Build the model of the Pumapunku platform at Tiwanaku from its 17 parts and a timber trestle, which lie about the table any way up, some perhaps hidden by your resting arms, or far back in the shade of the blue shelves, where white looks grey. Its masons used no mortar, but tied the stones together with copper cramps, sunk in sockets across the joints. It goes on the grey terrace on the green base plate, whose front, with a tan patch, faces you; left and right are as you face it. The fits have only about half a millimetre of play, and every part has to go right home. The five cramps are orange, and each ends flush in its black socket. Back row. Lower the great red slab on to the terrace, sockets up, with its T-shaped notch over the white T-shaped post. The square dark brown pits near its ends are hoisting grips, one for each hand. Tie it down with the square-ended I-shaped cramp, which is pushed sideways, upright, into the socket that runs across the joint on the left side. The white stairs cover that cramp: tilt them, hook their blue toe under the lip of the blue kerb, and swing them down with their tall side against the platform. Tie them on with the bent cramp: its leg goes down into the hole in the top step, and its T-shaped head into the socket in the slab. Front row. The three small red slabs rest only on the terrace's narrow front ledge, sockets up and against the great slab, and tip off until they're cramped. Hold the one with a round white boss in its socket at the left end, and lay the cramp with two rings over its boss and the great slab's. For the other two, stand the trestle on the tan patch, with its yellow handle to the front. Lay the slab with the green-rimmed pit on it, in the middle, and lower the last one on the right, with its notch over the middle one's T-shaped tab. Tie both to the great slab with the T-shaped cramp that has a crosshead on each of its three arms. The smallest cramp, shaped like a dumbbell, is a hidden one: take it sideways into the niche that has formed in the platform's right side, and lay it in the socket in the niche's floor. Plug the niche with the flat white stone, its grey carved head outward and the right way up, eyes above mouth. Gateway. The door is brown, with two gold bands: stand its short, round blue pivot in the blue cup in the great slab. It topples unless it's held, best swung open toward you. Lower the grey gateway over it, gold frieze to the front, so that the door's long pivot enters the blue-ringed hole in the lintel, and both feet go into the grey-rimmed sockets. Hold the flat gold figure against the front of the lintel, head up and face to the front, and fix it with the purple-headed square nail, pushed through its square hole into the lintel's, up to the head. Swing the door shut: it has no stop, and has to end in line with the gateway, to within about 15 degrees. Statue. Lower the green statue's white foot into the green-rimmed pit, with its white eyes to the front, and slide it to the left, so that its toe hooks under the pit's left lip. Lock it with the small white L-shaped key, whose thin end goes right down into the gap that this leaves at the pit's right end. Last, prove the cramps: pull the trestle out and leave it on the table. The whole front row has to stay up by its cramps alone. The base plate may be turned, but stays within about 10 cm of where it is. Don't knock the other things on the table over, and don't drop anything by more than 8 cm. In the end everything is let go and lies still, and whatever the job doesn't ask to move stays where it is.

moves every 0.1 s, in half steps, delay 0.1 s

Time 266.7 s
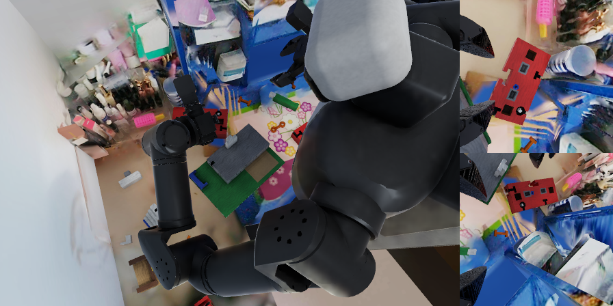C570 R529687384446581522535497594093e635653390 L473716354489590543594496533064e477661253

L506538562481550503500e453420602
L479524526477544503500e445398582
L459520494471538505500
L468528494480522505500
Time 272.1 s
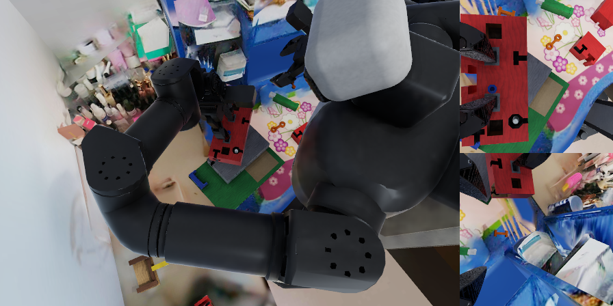C570 R529687384446581522535497594093e635653390 L499709344530595495473503404052e458611271

L520490481500558504490e509508527
L525488483502560504490
L522502487501550502490
L516516487500538500490
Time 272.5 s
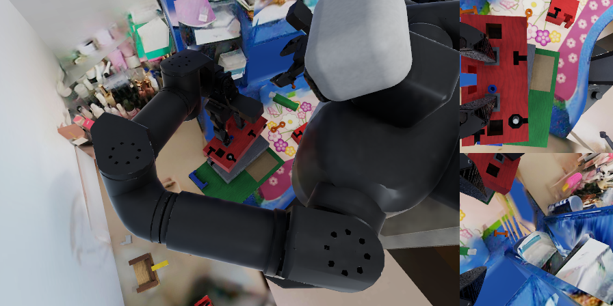C570 R529687384446581522535497594093e635653390 L502708339522596484435502424052e460613277

L508530494500518500490e508532512
L508534498e506540504
L510518502
L504500504
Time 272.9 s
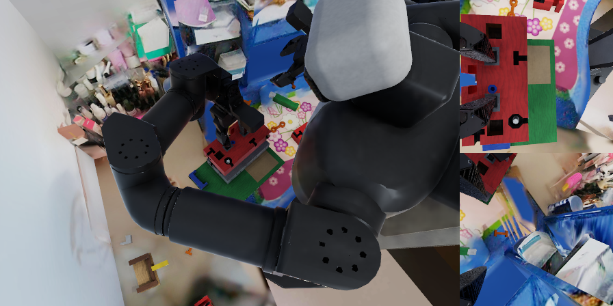C570 R529687384446581522535497594093e635653390 L504715337518596481426501433052e462617280

L503494505
L503494505
L504494504
L504494504
L504494503
